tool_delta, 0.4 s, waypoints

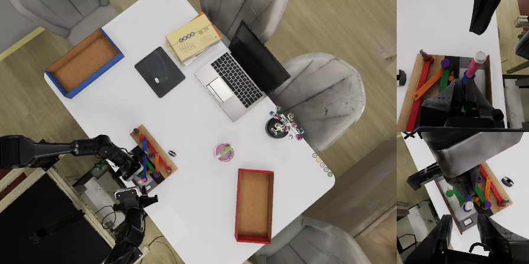R -236 926 -150, -13 85 52, 98 2 21, 35. L -243 983 -86, 40 77 -49, -76 -1 -65, 0. Camera 1063, 0 100 9, 100 0 0

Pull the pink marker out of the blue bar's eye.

R513513535496504496501 L475483513504502497500
